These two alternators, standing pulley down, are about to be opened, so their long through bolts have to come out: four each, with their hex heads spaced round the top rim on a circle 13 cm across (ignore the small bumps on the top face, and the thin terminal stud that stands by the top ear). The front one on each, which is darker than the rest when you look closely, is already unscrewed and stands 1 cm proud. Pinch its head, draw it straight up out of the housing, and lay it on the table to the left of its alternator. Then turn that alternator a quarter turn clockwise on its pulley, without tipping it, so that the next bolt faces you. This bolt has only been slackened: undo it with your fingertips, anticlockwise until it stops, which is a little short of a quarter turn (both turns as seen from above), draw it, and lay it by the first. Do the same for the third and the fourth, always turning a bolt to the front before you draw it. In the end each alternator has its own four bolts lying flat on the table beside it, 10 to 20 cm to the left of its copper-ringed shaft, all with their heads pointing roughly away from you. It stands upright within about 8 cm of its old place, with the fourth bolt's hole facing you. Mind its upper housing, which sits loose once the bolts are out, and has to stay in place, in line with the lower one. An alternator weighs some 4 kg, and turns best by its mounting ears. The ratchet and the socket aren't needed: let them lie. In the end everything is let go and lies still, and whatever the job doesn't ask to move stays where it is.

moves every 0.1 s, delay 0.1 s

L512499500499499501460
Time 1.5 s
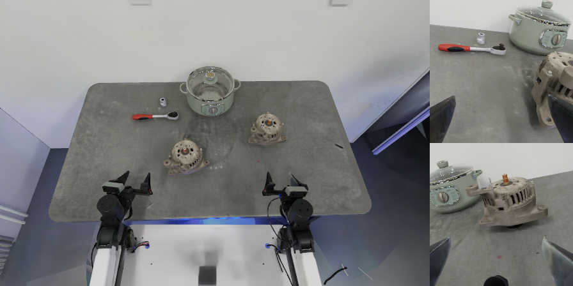C560 R570707339487517598597524508088 L435710340520524595597482484088

L524497499498499503460
L529494499498496504460
L529492499499493504461
L530490499499492503473
L517491501501493501489
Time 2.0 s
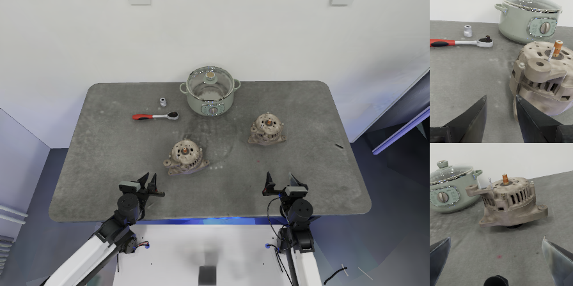C560 R570707339487517598597524508088 L452710338519531593598489484017

L518491501501494501500
L528492499499496502500
L536491498498496502500
L522493499499496501500
L522497502499496502500
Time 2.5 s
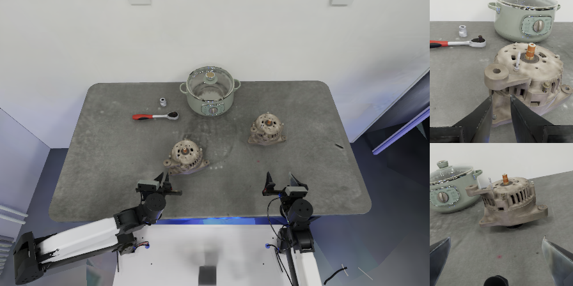C560 R570707339487517598597524508088 L464707338512533594599493489016

L525499505498496503500
L528499505498497503500
L522499505499497502500
L513500503499498502500
L509501505
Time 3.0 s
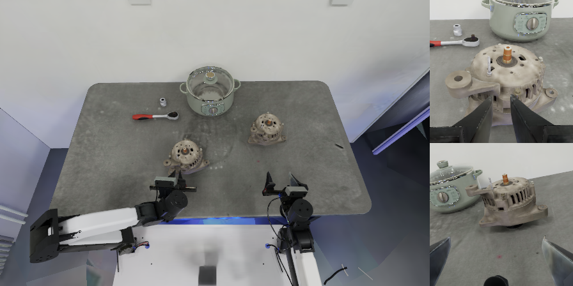C560 R570707339487517598597524508088 L474707340507536593600497493016

L508502507499498502500
L508502508
L507502507
L507502506
L508501505500500501500
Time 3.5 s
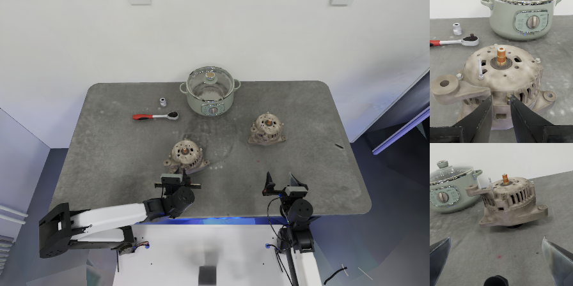C560 R570707339487517598597524508088 L477708343505537593600498496016

L507501505
L506502505499500502500
L504501504
L503501501
hold
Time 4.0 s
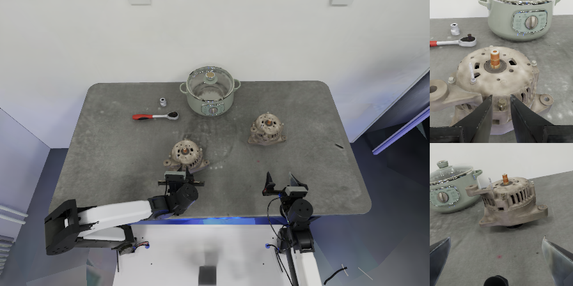C560 R570707339487517598597524508088 L479708345504538593600499496016

hold
hold
hold
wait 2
L500503502
L500506505
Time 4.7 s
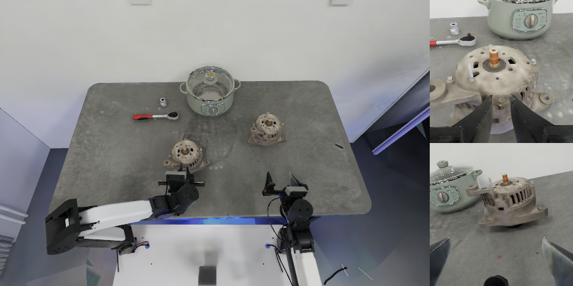C560 R570707339487517598597524508088 L480709345504538592600500496016

L500509507
L500509507
L500508506
L500507505
L500507505
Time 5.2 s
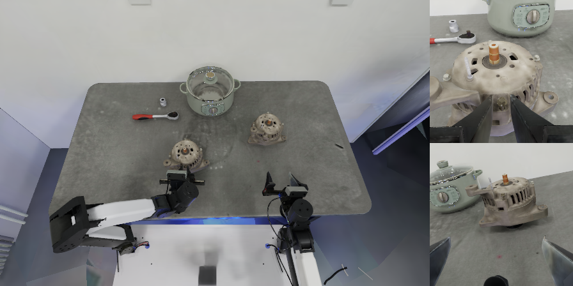C560 R570707339487517598597524508088 L479713348504538592600501496016

L500506504
L500506504
L500505504
L500504503
hold
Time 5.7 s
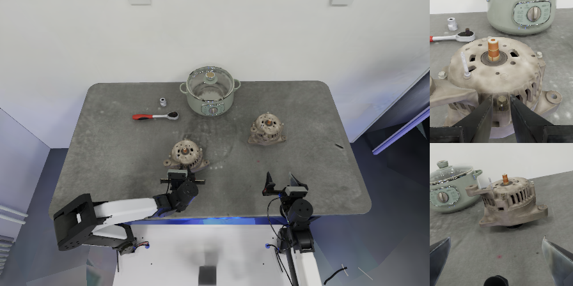C560 R570707339487517598597524508088 L480715350504538592600501496016

hold
hold
L500500500
L500499500
L500499500500501500483
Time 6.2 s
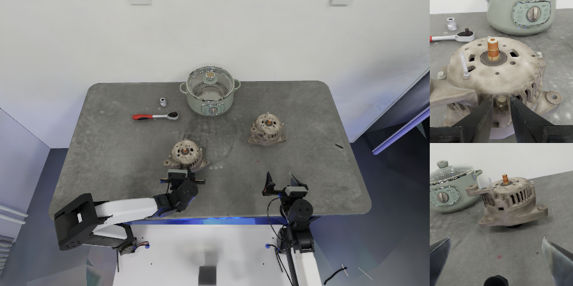C560 R570707339487517598597524508088 L480715350504538592600500496016

L500500500500501500483
L499500500500500500491
L499500500500500500491
L499500500500500500491
L500497500
L500494500
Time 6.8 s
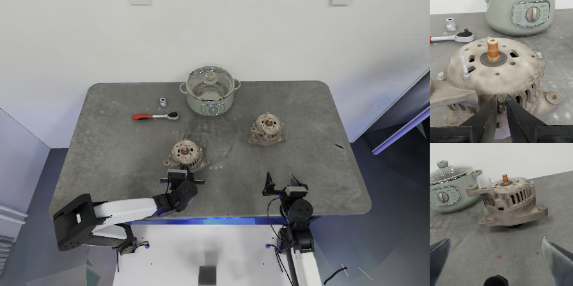C560 R570707339487517598597524508088 L479715350505538592600500495009

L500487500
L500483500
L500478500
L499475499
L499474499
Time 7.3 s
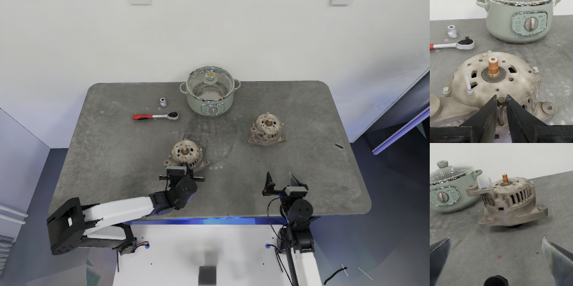C560 R570707339487517598597524508088 L480705350505538593600500495000

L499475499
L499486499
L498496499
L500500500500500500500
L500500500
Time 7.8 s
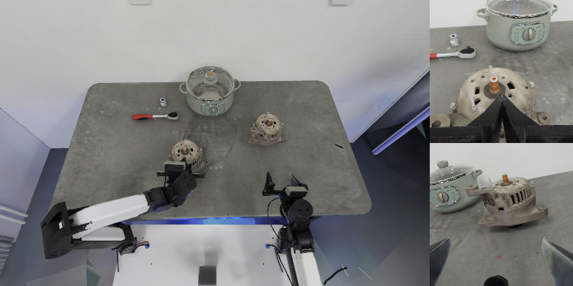C560 R570707339487517598597524508088 L480699350505538592600500494000

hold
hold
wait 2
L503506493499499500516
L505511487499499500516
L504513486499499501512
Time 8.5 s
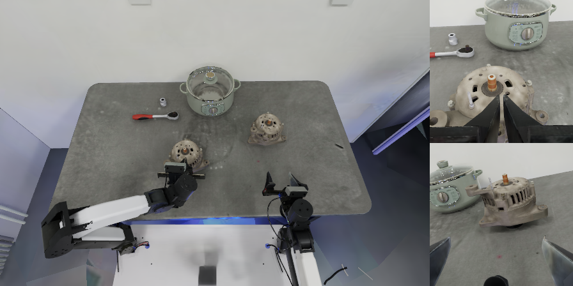C560 R570707339487517598597524508088 L481701347506539592600500494014

L501510489
L497508494
L495508498
L495507501
L495505502
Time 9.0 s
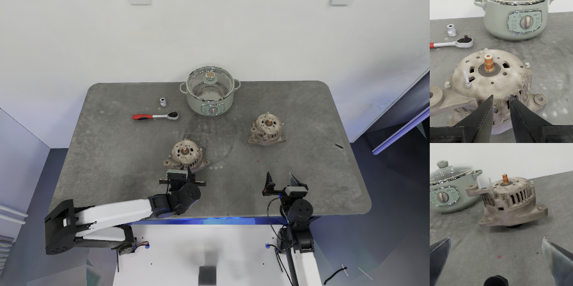C560 R570707339487517598597524508088 L481706345505539592600501494015

L496506501502499500500
L496506501
L497504501
L498501501
hold
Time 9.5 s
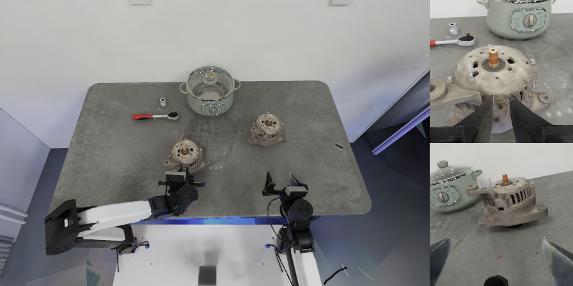C560 R570707339487517598597524508088 L480708345505538592600500495015

hold
hold
hold
hold
hold
hold
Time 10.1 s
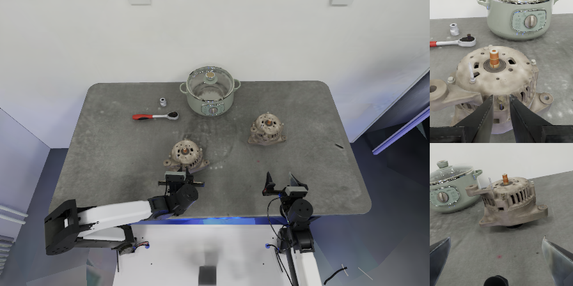C560 R570707339487517598597525508088 L479708345504538593600500495015

L500503503
L500506505
L501508507
L502508507
L503508507
L503507505
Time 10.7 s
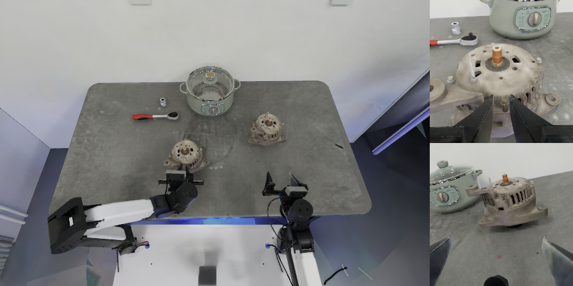C560 R570707339487517598597525508088 L479712348503537593600501496015

L503506504
L503506504
L503506504
L502506504
L502503502
